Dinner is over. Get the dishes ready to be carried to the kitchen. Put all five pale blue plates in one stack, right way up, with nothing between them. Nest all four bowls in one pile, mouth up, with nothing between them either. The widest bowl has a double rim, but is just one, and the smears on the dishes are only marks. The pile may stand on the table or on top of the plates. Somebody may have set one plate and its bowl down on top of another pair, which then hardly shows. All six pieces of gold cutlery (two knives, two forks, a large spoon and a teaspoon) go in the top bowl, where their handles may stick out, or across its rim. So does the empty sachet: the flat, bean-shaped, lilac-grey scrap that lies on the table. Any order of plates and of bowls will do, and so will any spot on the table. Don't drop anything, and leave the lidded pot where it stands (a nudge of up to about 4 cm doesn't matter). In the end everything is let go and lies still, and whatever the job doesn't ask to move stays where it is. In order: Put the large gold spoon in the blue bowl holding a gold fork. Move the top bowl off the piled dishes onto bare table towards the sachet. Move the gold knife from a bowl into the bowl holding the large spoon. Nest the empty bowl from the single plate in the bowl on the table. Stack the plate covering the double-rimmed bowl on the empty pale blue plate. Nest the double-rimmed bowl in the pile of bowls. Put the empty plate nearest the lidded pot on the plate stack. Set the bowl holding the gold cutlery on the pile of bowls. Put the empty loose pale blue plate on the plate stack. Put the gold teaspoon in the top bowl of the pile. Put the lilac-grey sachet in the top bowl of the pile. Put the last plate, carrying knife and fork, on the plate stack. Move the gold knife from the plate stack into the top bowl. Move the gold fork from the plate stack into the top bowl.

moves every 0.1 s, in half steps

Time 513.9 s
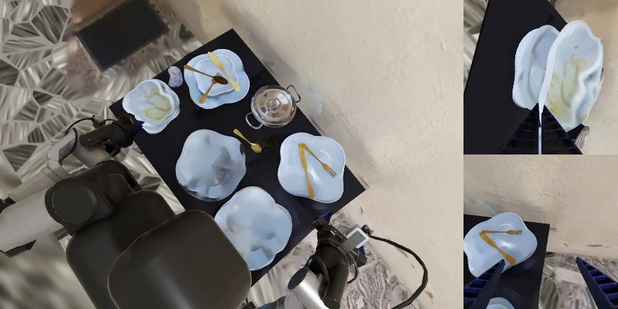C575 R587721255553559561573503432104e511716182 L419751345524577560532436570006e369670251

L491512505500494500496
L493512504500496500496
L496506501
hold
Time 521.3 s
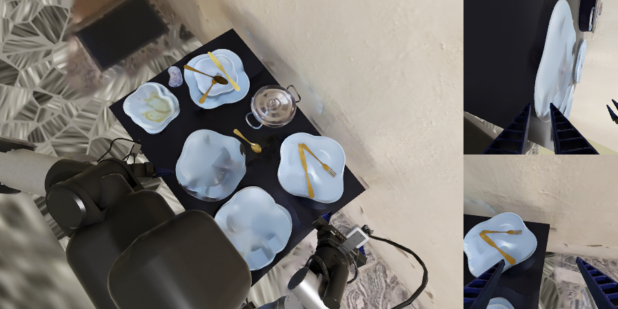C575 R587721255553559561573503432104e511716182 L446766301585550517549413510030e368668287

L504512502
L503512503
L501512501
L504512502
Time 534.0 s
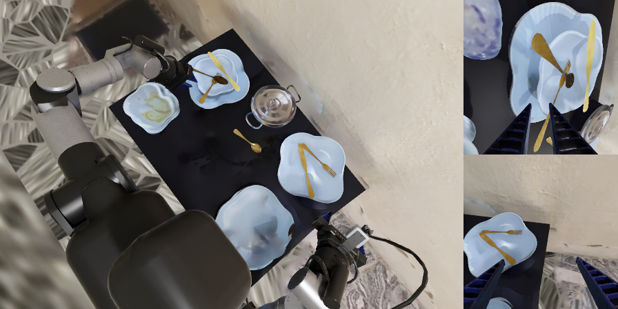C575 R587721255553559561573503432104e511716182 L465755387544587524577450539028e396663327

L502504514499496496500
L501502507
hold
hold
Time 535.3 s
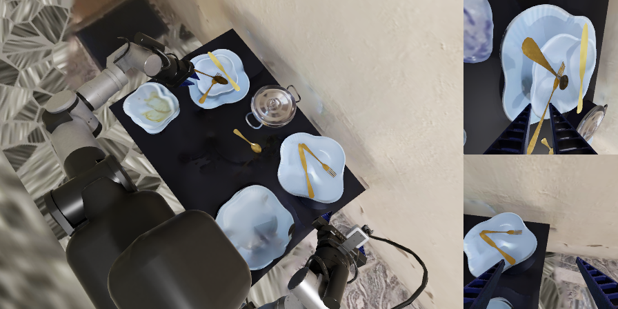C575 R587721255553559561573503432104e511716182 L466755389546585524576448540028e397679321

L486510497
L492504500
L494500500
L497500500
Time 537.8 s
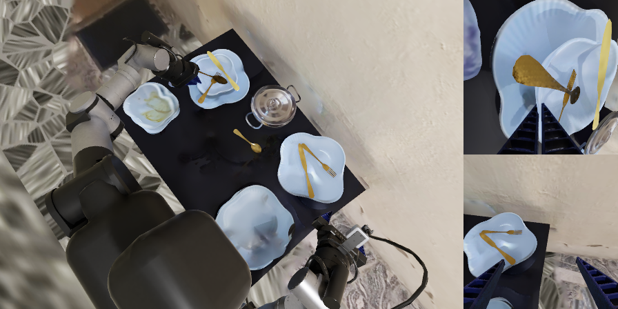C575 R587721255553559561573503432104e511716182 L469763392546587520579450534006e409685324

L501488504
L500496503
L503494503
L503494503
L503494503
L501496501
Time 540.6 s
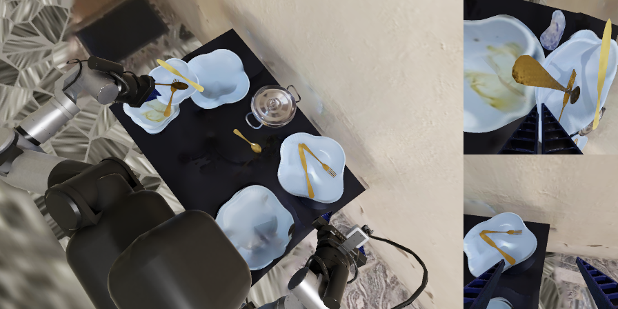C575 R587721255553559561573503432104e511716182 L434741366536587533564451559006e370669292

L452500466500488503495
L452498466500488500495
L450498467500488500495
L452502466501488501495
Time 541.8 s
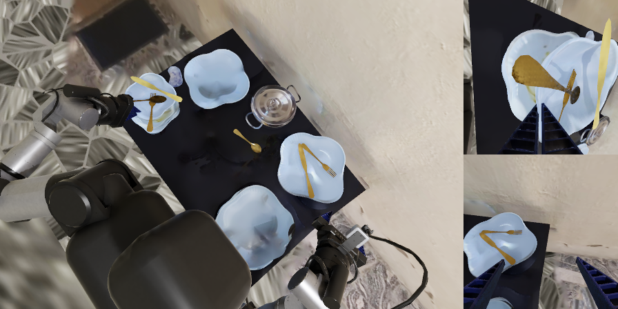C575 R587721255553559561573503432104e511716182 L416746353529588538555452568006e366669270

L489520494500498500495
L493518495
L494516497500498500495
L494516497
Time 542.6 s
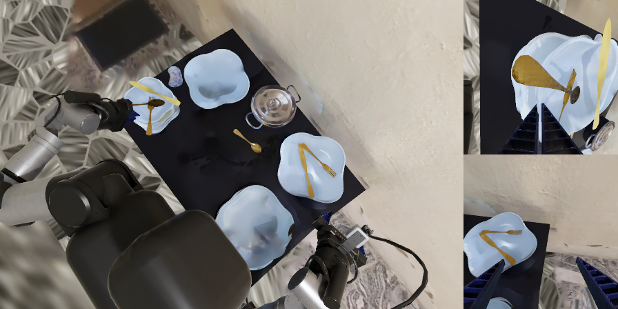C575 R587721255553559561573503432104e511716182 L414751351528588539554452569006e367671268

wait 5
L500506500
L500512500
L499512499
L500512497
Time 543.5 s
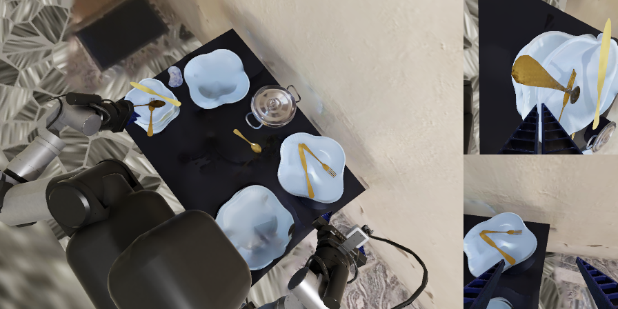C575 R587721255553559561573503432104e511716182 L414753351528588539554452569006e367672268

L500512497
L499510499
L497508500
L500510500
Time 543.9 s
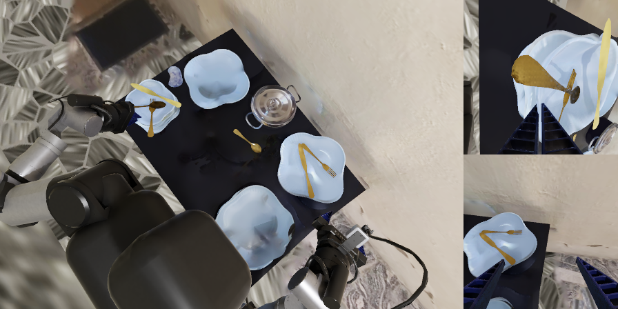C575 R587721255553559561573503432104e511716182 L414755351528588539554452569006e368673268

L500510500
L500508500
L497508500
L499508499
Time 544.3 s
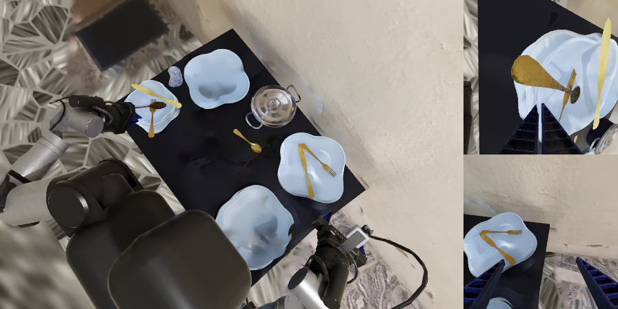C575 R587721255553559561573503432104e511716182 L414757351528588539554452569006e368674268

L499510499
L500510500
L499510499
L500500500
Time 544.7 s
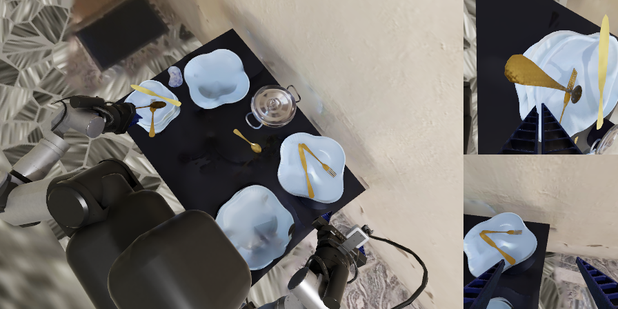C575 R587721255553559561573503432104e511716182 L415758351528588539554452569006e369675268

L500500500
hold
hold
L501500501500500500514
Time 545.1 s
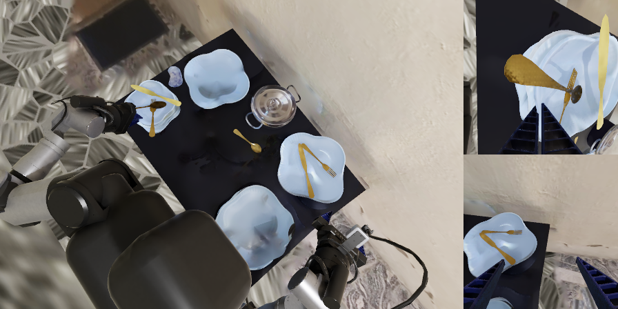C575 R587721255553559561573503432104e511716182 L415758352528588539554452569007e369675268

L503498503500500500505
L503496506500500500508
L501498504
L495488494
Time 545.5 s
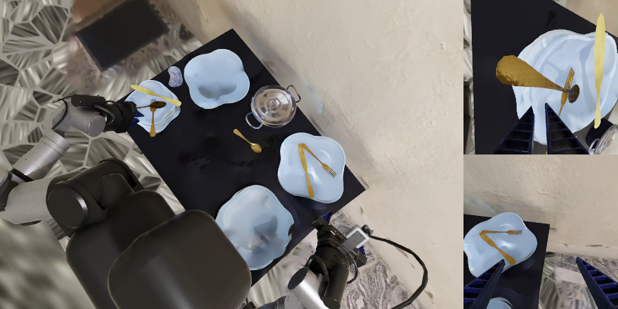C575 R587721255553559561573503432104e511716182 L416757352529587539554452569016e368675269

L486482485
L482478478
L482478478
L488462487
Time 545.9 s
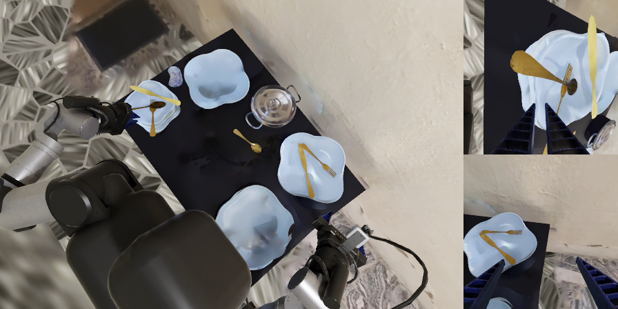C575 R587721255553559561573503432104e511716182 L413752349529587539554451569016e367671265

L495444494
L497462500
L496490498
L496502496
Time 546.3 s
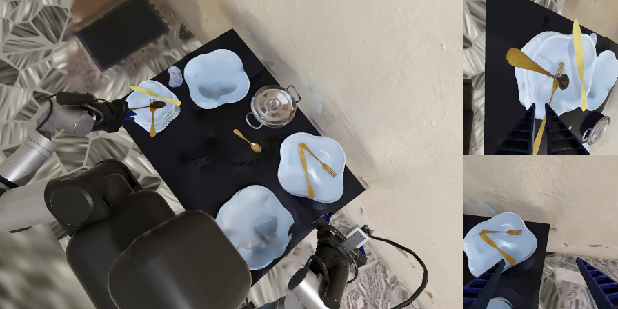C575 R587721255553559561573503432104e511716182 L413746349529587539554451569016e366668264

L497502497
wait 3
L517482501503494500500
L538462506507488499500
L556462511506482497500
L563474515504474496500
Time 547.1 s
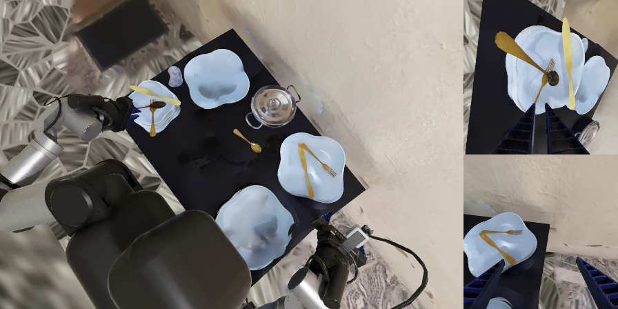C575 R587721255553559561573503432104e511716182 L419740350523586545544450574016e367671265

L571484518504472496500
L573492517503470497500
L574494518502468496514
L577494518502468496514
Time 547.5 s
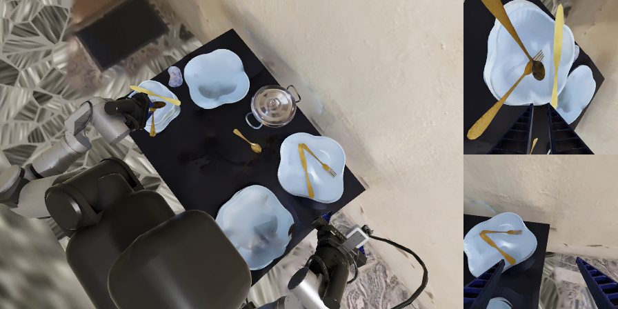C575 R587721255553559561573503432104e511716182 L432739354511585551523448582026e374684275

L576496520503468497508
L576496520502470496500
L576498517503474497500
L573502517506476497500
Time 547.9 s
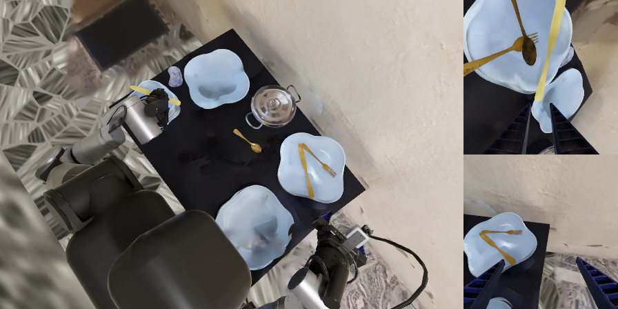C575 R587721255553559561573503432104e511716182 L446739358500584554503446584030e388697290

L575508513506482497500
L570512511507484499500e566524551
L569514510510488499500e559518540
L568516508513494502500
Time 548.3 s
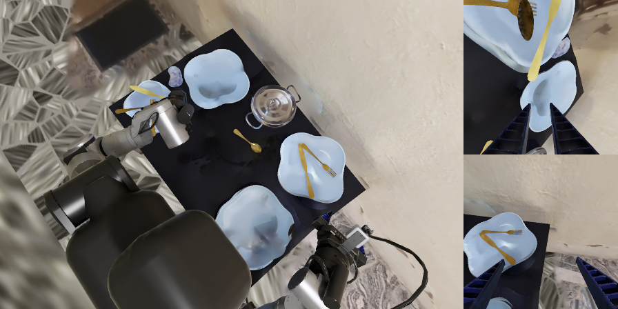C575 R587721255553559561573503432104e511716182 L459741361494580560493440580030e402703299

L568520503513494502500
L568522503513496502500
L566522504513498502500
L568522505514496501500
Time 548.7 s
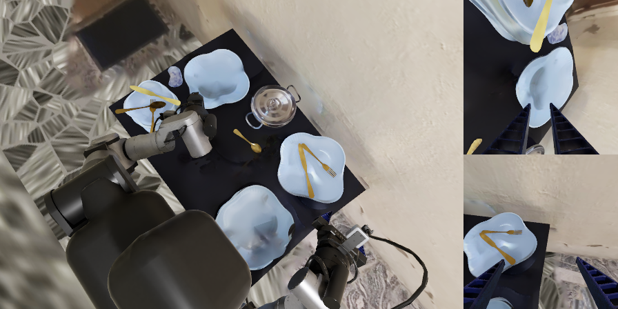C575 R587721255553559561573503432104e511716182 L472745363490573568491432572030e415708301

L568522505514496501500e569526483
L566524504515498502500e570526476
L555536503517498503500
L548548505520498504500
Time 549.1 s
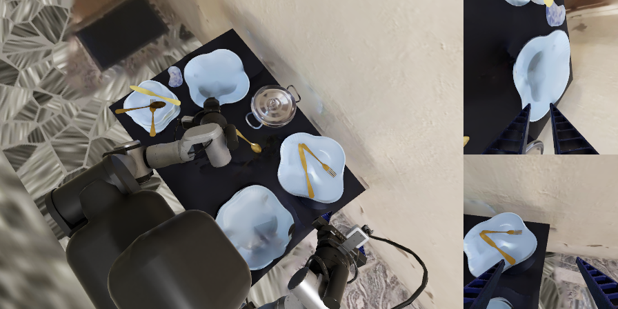C575 R587721255553559561573503432104e511716182 L484750364487564576489423563030e427712297

L528554504518498505500
L514550501515500505500
L507542502514500503500e515508481
L506524500508500503500
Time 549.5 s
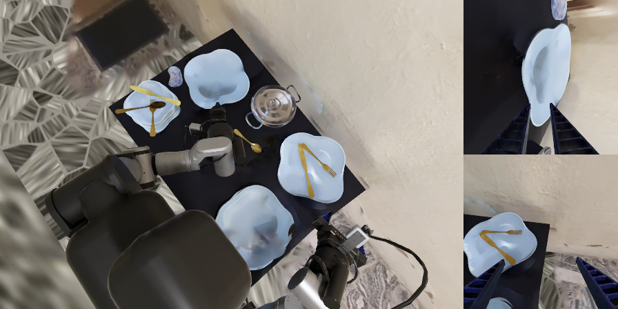C575 R587721255553559561573503432104e511716182 L487759365485554583491416554030e431713294

L501520499506500503500
L503518503507500502500
L501520501507502502500
L503514500506502500500
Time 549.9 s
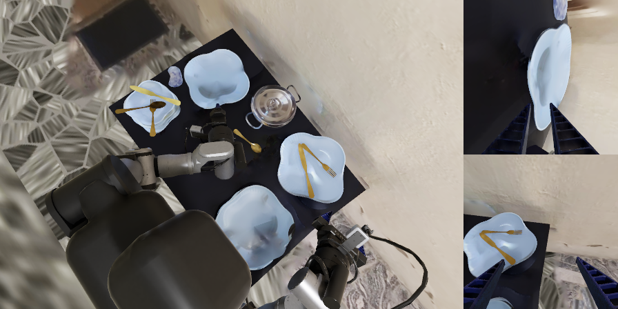C575 R587721255553559561573503432104e511716182 L487763365485550585492414549030e432714292

L501516499504500502500
L501516499504500502500
L503514500506502500500e507496510
L503512500e504496513
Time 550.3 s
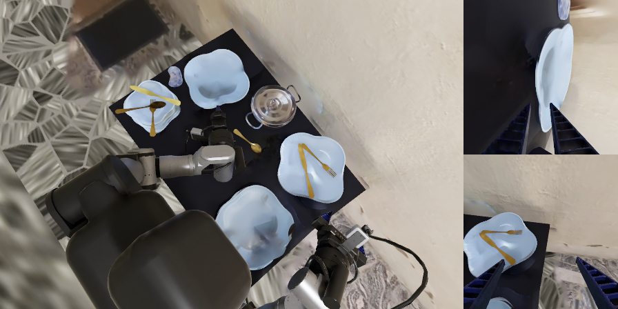C575 R587721255553559561573503432104e511716182 L487766365485548587492412547030e433714293

L500504503
L504500502
hold
hold
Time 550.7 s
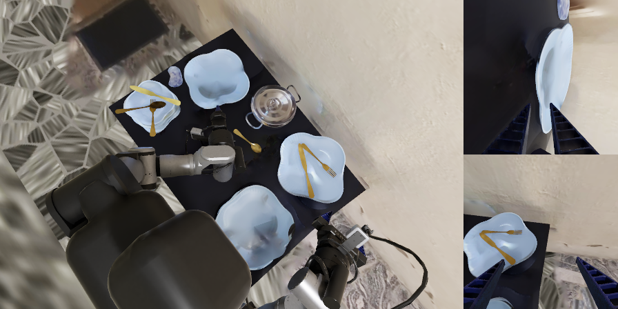C575 R587721255553559561573503432104e511716182 L487767365485547587492412546030e434713294

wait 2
L499512517
L496522537
L488512543
L490502542
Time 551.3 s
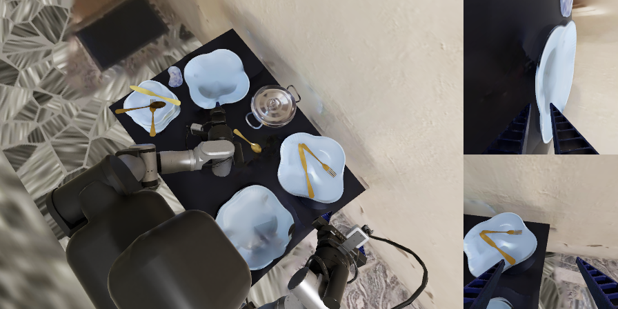C575 R587721255553559561573503432104e511716182 L486770371485547587493412547030e434713296

L493498539
L491498541
L493498525
L495498510
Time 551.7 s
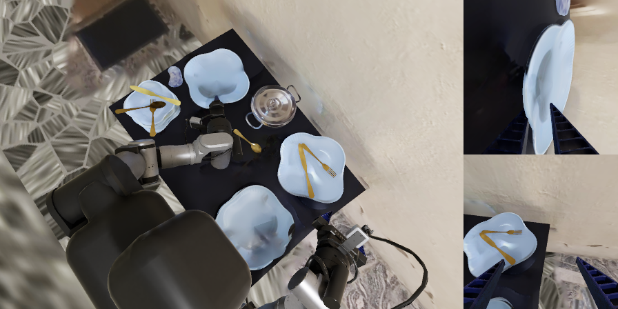C575 R587721255553559561573503432104e511716182 L485770377485547587492412547030e435711298

L499498501503498500470
L499498501503498500470
L501498501500500500484
L501496501500500500493
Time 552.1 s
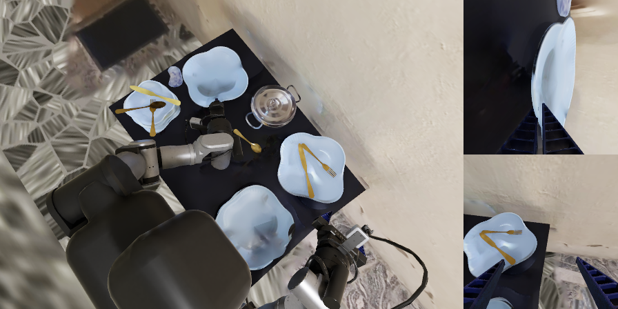C575 R587721255553559561573503432104e511716182 L485770377485547587492412547008e435711298

L500494503503500500494
L500496503503500500494
L499486501
L500470500
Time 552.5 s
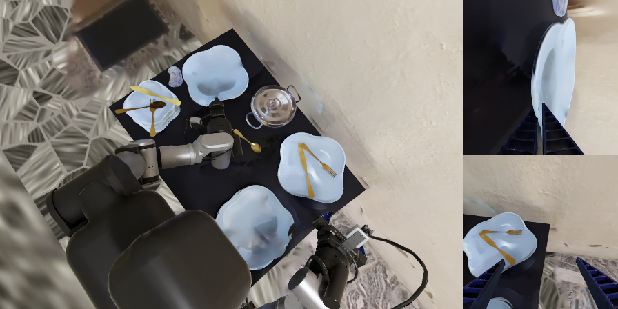C575 R587721255553559561573503432104e511716182 L485768377485546587493411546008e434711299

L500446500503500500494
L500432500507500502494
L501458501
L501488501
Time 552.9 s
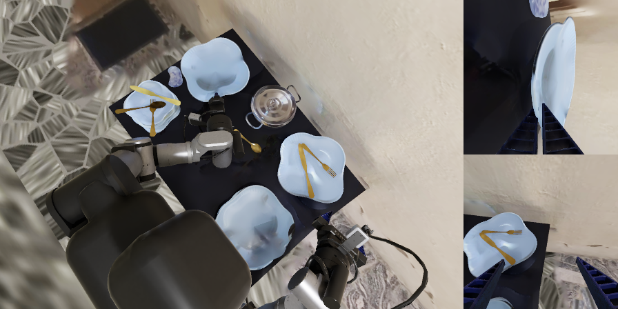C575 R587721255553559561573503432104e511716182 L485758377484543589493410543008e431711300

hold
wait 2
L502484476500510500494
L505468452500520500494
L508462441500524500494
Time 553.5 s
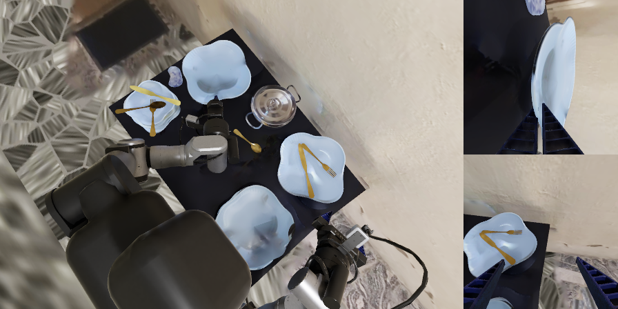C575 R587721255553559561573503432104e511716182 L486754371492544590498410543008e425711299

L508460441501524499494
L505460441501524499494
L502462438500526500494
L501464436500526500494
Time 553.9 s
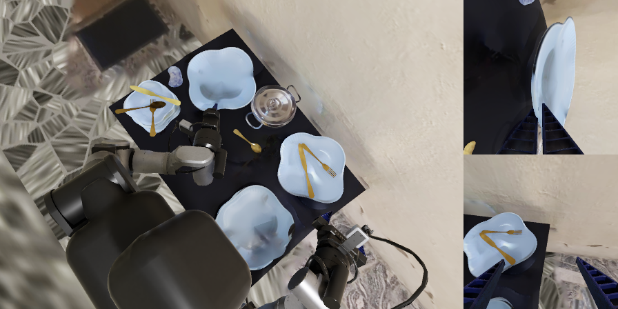C575 R587721255553559561573503432104e511716182 L486746359508543590505410542008e413709297

L498466436500526500494
L497476435499528501494
L497484432500530500494e437476485
L494496429500530500494e437472482
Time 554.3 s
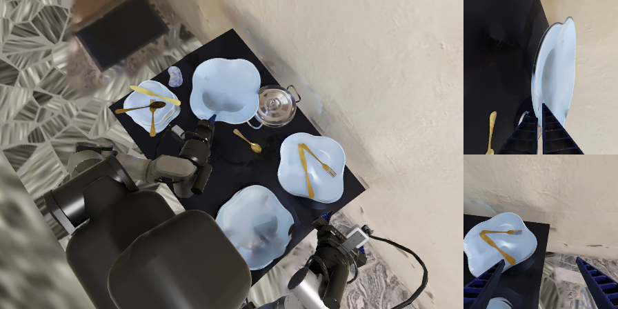C575 R587721255553559561573503432104e511716182 L486741346526542587514409540008e401704296

L493508428499530501494
L493512428499532501494
L493512428499534501494
L491514426499534501494
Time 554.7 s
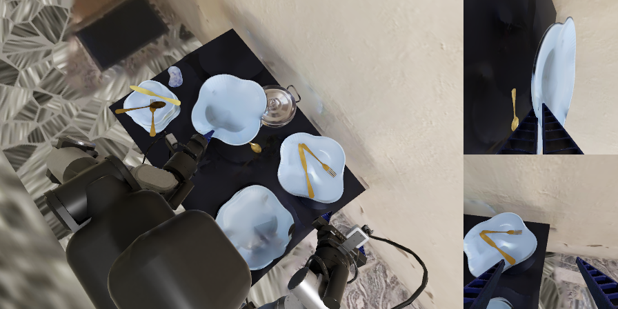C575 R587721255553559561573503432104e511716182 L484743332546542578524409535008e389696296

L493514428499534501494
L493514428500534503494
L493514428500534503494
L494516426499536501494
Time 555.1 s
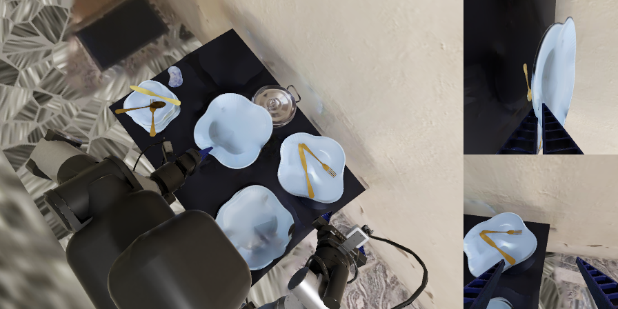C575 R587721255553559561573503432104e511716182 L484745317564543564533410527007e383687298

L496518428500536503494
L497518429500536503494
L500516429500536503494
L504516431500538503494
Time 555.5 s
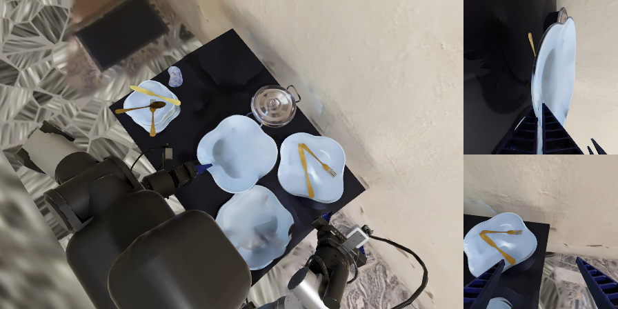C575 R587721255553559561573503432104e511716182 L484749302578543545540410517007e381681302

L507516431500538503494
L511514435500538503494
L514512433499538501494
L519510436501538501494e509498516
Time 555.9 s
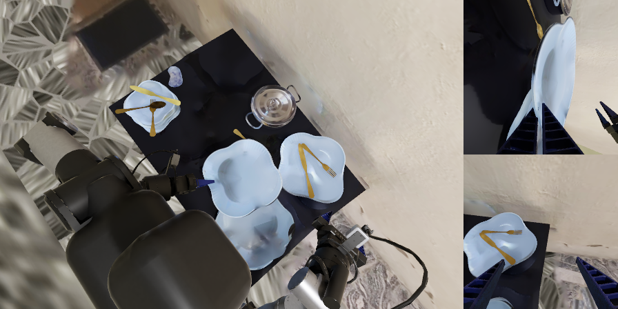C575 R587721255553559561573503432104e511716182 L486751288587545521545411505007e382679307

L521510434501538501494
L525508439500536500494
L528508439500538500494
L526508443501534501494
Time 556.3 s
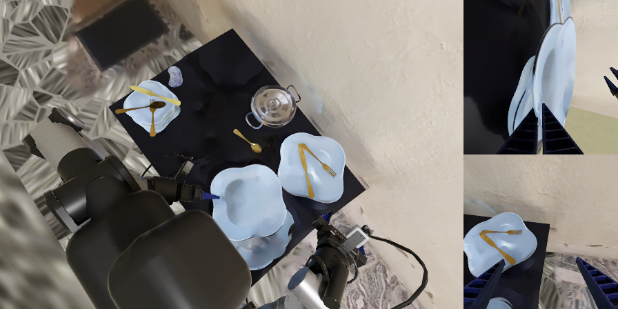C575 R587721255553559561573503432104e511716182 L491753275589546497545411492007e386680311

L524506453501528501494
L523504460499522501494
L515502478499512499494
L511502482499508499494
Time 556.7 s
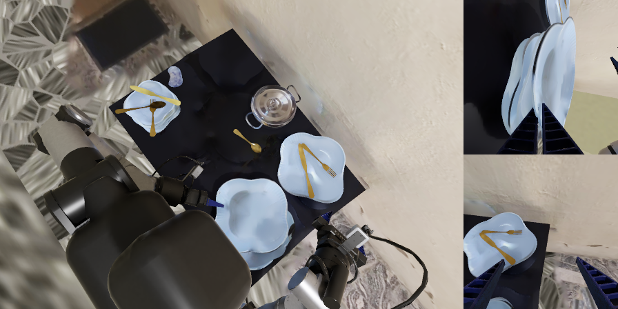C575 R587721255553559561573503432104e511716182 L494755268587546485544412485007e390682313

L511508479499510501494
L512506478499510501494
L511504482500508500494
L509502483499508499494
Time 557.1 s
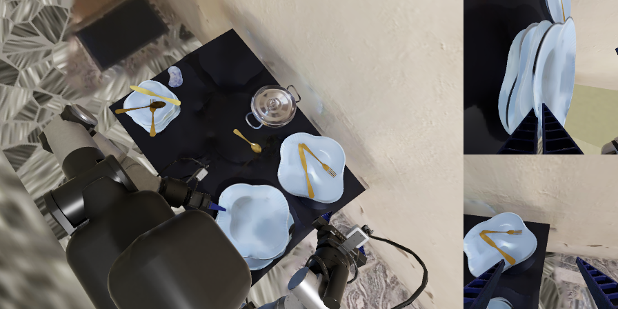C575 R587721255553559561573503432104e511716182 L496756265586547479544412482007e393684314

L508504485499508499494
L508504485500506500494
L509502486499506501494
L506500489
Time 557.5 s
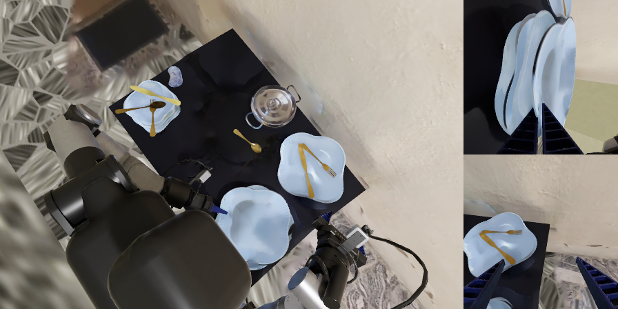C575 R587721255553559561573503432104e511716182 L498757263585547476543412480007e395685315

L503498494
L499500496
L502498496
hold
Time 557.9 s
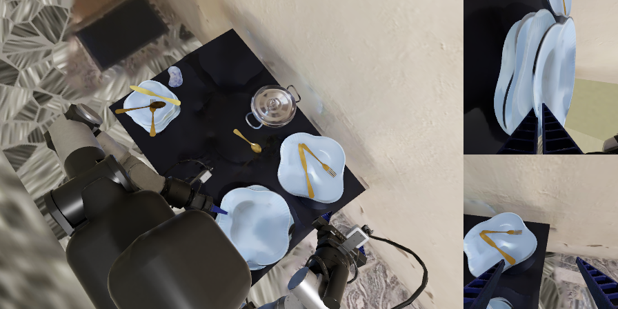C575 R587721255553559561573503432104e511716182 L498757263585547475543412480007e395685315

hold
hold
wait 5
L501512501
L503522500
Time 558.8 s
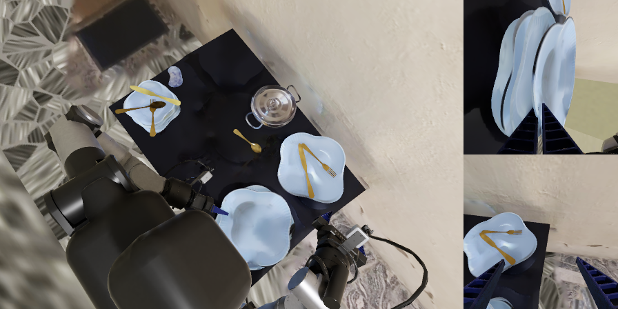C575 R587721255553559561573503432104e511716182 L498758262585546475543412481007e395686314

L501530504
L501528504
L503512503501498501514
L506496500501500501514
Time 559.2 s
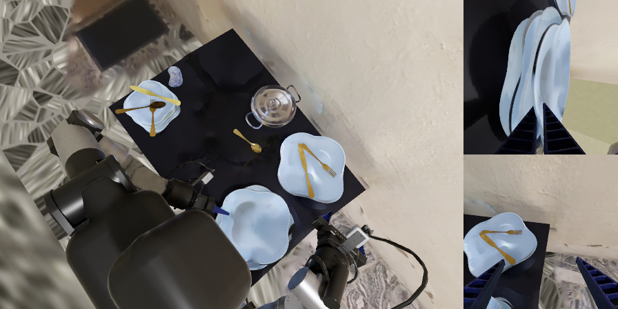C575 R587721255553559561573503432104e511716182 L499761262585547475543412481015e396689313

L504496499504500510510
L501506501508500520500
L500506497506502524500
L500502497506502524500
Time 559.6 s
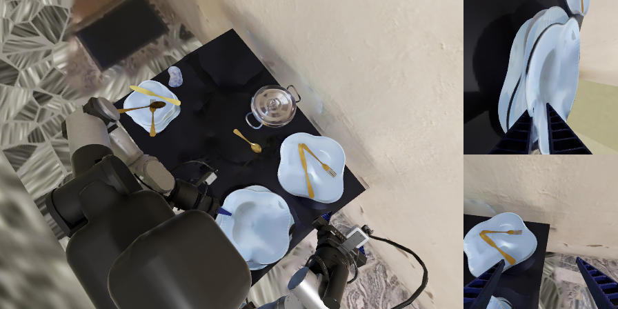C575 R587721255553559561573503432104e511716182 L500762262577560478556420478020e405686322

L481494504504502513500
L466486510
L448488515
L450482517
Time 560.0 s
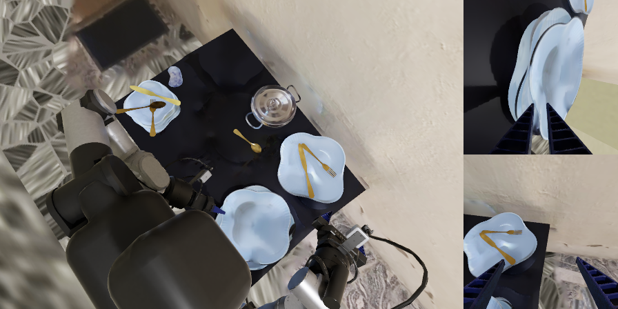C575 R587721255553559561573503432104e511716182 L493758264575562478557422476020e405680325

L469482529501494507500
L491482541502488511500
L517488550504482513500e514482515
L530500556504478516500e528496515
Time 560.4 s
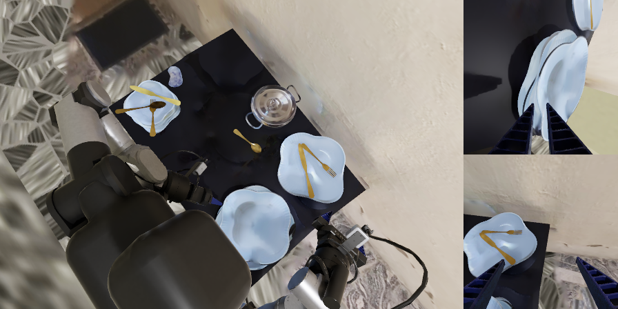C575 R587721255553559561573503432104e511716182 L492756272571569486567428482020e404674328

L540500561502478514500
L540500561504478516500
L539502562504476519500
L539502562502476517500
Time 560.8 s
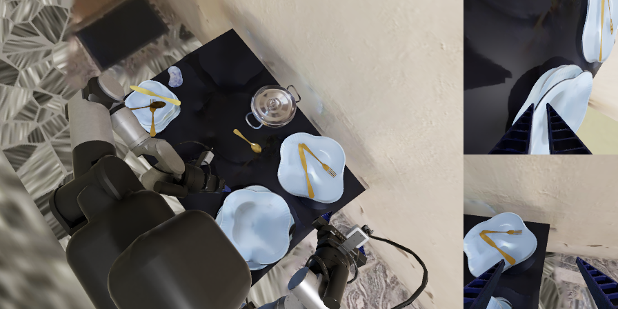C575 R587721255553559561573503432104e511716182 L499757284562579499579438494020e414674331

L537504566505474517500
L537508569506472519500
L536508568504472519500e548510505
L533508571504472519500e547508503
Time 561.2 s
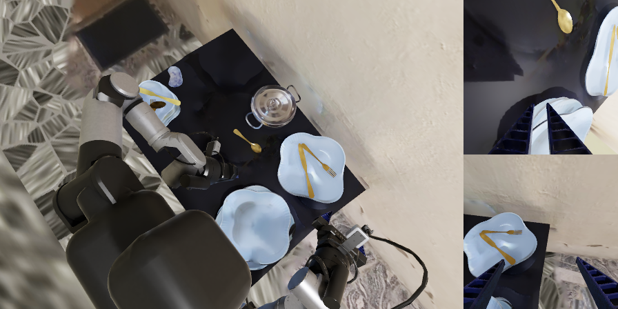C575 R587721255553559561573503432104e511716182 L505759297548587511587451510020e425675333

L530508570503470521500
L531506569503470521500
L530506565505470520500
L526508563506468521500
